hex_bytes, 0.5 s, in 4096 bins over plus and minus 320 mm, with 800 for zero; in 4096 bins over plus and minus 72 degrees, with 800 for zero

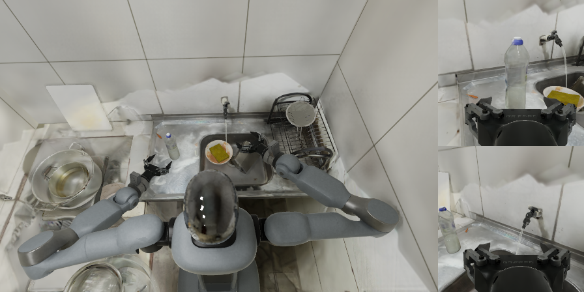R 109 993 680, -56 34 75, 80 0 60, 98. L -302 1109 628, 38 30 87, 92 -1 -40, 101. Camera 1344, -1 85 53, 100 1 0

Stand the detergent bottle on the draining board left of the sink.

done
